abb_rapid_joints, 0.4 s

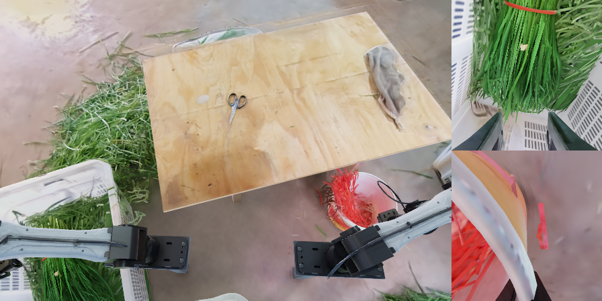R joints -65 174 83 0 -7 5, 162 -534 149, 11 6 -99, -93 -35 -12, 9. L joints 97 142 94 -43 0 55, -51 669 388, 0 -1 -100, 67 -75 1, 33. Camera -87 3 1220, 47 6 -88, 4 -100 -4
T_ROB_R: MoveAbsJ [-64.7,173.9,82.8,0.4,-7.3,4.8], vmax, fine, tool0;
T_ROB_R: g_MoveTo 8.6;
T_ROB_L: MoveAbsJ [96.9,141.7,93.9,-43.1,0.1,55.0], vmax, fine, tool0;
T_ROB_L: g_MoveTo 33.3;

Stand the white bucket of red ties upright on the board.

T_ROB_R: MoveAbsJ [-65.7,166.9,79.0,-2.2,-9.5,3.6], vmax, fine, tool0;
T_ROB_R: g_MoveTo 0.0;
T_ROB_L: g_MoveTo 33.8;
